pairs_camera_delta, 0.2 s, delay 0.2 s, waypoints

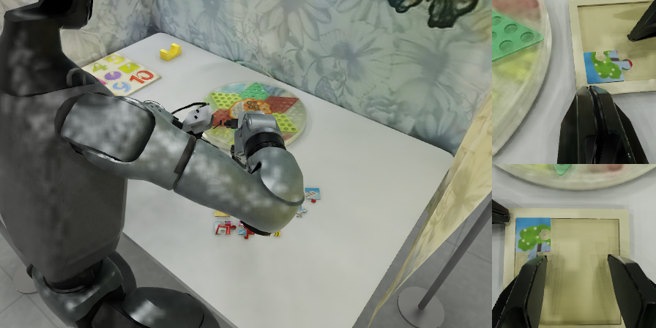R 11 4 785, 1 21 98, 100 1 -1, 44. L -56 -13 827, 82 47 33, -12 69 -71, 0. Camera 579, 0 -72 -70

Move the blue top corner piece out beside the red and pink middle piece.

R: position x=-21 y=-6 z=+7 rotation rx=-0.2 ry=+0.4 rz=+0.1 grip=+1 | L: position x=-4 y=+5 z=+4 rotation rx=-0.9 ry=-1.6 rz=+1.2
